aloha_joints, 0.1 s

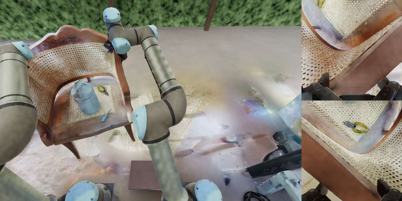R joints 113 -45 23 -93 -91 58, 743 192 431, 39 16 -91, 49 80 35, 88. L joints 120 -73 66 -108 -97 -42, 572 715 430, 41 9 -91, -87 34 -36, 88. Camera -64 -24 930, 65 -1 -76, -1 -100 0
[2.090, -1.269, 1.146, -1.883, -1.699, -0.737, 1.00, 1.974, -0.790, 0.398, -1.615, -1.584, 1.012, 1.00]

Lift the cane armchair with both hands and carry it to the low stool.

[2.091, -1.275, 1.140, -1.891, -1.704, -0.750, 0.70, 1.973, -0.802, 0.401, -1.631, -1.584, 1.030, 0.71]
